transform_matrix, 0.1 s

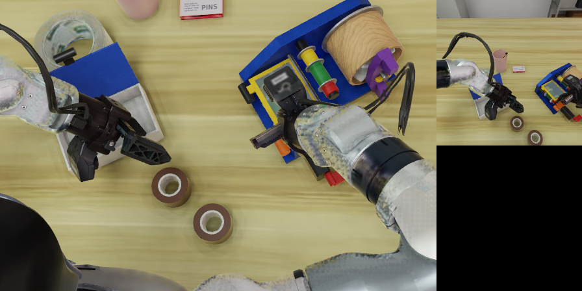R 278 -163 102, 39 33 -86, -56 83 6, 0. L 246 13 103, -5 -57 -82, -62 -63 47, 69. Camera 1 -204 877, 30 15 -94, 6 -99 -14
right matrix: -0.730 -0.559 0.393 0.278 -0.458 0.827 0.325 -0.163 -0.507 0.058 -0.860 0.102; gripper: 0.000
left matrix: 0.782 -0.621 -0.049 0.246 -0.534 -0.628 -0.566 0.013 0.321 0.469 -0.823 0.103; gripper: 0.069

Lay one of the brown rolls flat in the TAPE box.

right matrix: -0.717 -0.554 0.424 0.280 -0.441 0.831 0.339 -0.168 -0.540 0.055 -0.840 0.107
left matrix: 0.686 -0.727 0.016 0.229 -0.628 -0.603 -0.491 0.014 0.367 0.327 -0.871 0.085; gripper: 0.070
